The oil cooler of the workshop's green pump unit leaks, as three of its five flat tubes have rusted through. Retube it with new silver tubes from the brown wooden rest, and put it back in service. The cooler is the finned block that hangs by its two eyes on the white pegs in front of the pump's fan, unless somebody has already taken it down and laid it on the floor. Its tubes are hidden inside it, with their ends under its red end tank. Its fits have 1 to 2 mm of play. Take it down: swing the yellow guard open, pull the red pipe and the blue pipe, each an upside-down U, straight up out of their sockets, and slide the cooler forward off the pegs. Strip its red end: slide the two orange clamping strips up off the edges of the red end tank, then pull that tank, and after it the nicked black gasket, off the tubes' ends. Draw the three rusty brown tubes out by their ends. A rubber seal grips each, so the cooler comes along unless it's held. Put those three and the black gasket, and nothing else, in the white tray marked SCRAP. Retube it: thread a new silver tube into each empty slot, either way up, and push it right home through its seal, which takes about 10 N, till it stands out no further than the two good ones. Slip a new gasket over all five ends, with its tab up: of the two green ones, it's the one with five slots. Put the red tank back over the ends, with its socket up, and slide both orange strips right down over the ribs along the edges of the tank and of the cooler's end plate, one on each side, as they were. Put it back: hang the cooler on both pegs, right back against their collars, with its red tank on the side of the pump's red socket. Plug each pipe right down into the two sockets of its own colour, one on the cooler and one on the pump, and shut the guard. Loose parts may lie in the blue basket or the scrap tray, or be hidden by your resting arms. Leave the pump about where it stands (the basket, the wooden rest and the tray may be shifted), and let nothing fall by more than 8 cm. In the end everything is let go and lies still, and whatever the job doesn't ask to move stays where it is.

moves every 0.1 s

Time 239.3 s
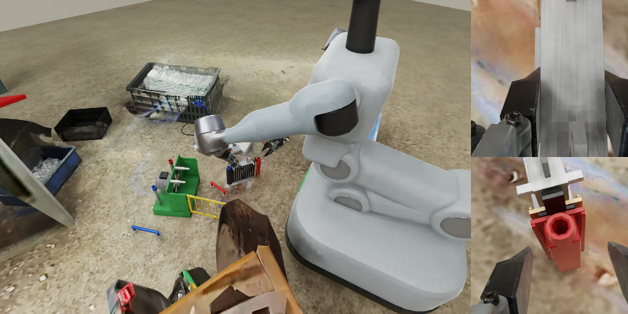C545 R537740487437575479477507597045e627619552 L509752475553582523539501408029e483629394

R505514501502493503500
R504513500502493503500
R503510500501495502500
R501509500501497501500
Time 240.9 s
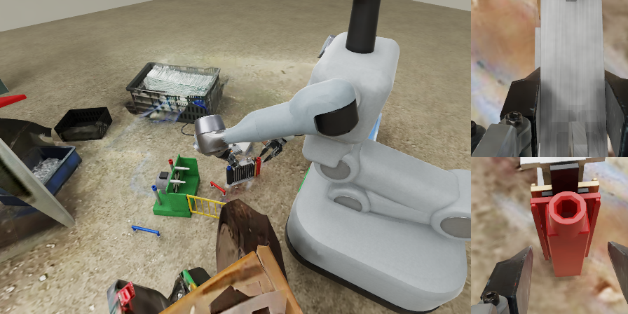C545 R535750486435571473463502593045e621626550 L509752475553582523539501408029e483629394

R500506500
R499505500501499501500
R498502499
R501502499
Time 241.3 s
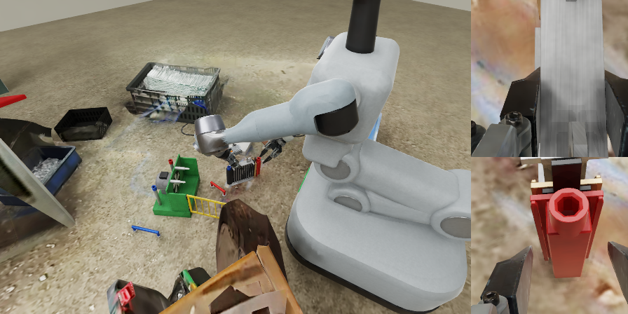C545 R534751486435571472462501592045e620627550 L509752475553582523539501408029e483629394

hold
hold
R497505498
R493509497
R491510496
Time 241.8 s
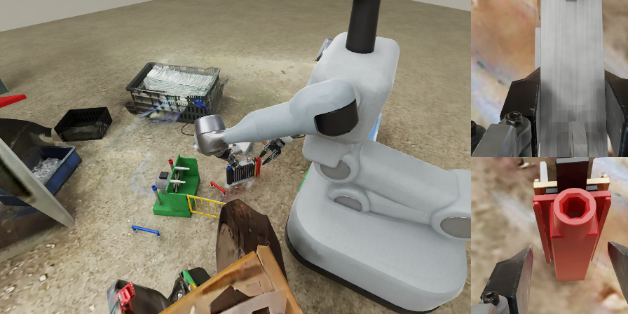C545 R533753484435571472462501592045e619629549 L509752475553582523539501408029e483629394

R491509498
R492509498
R493508499
R495505500
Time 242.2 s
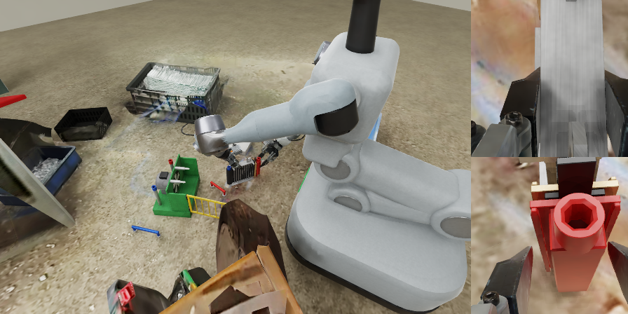C545 R530757483435571472462501592045e616632548 L509752475553582523539501408029e483629394

R497502501500500501460
R499500501500500501460
R500501500500500500466
R500500500500500500476
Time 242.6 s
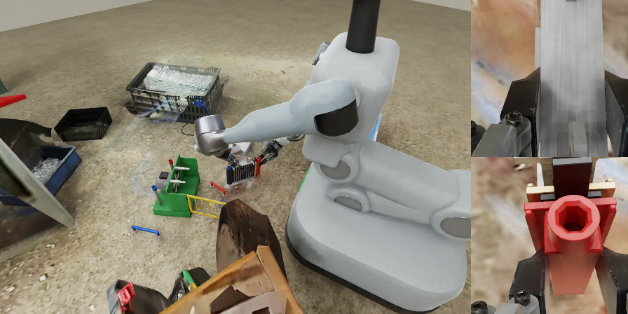C545 R530757484434570472462501592026e616632548 L509752475553582523539501408029e483629394

R500500500500500500475
R500500500500500500475
R503500501
R506500502
R508500503
R507500503
R506499502
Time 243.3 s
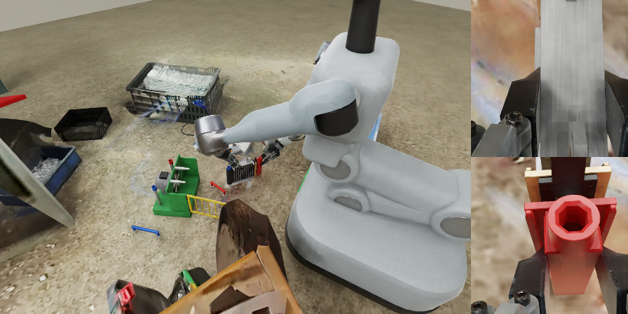C545 R532757485434570473462500592026e617631548 L509752475553582523539501408029e483629394

R506499502
R506499501
R505499501
R505498500
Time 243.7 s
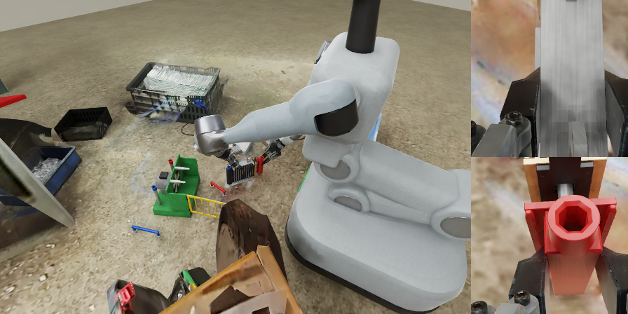C545 R534757486434570473462500592026e618631548 L509752475553582523539501408029e483629394

R505498500
R506498501
R505499501
R505499501
